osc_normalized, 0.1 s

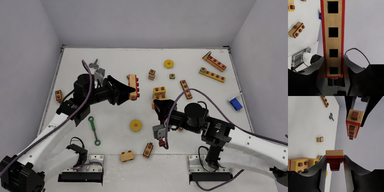R 182 -39 270, 42 86 -30, 40 12 91, 31. L 232 69 290, 51 -81 -30, 25 -20 95, 32. Camera -167 21 965, 49 -1 -87, 0 -100 1

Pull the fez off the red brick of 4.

[0.024, -0.025, -0.068, -0.080, 0.032, -0.030, 1.00, 0.040, 0.055, -0.037, 0.075, -0.023, 0.038, 1.00]
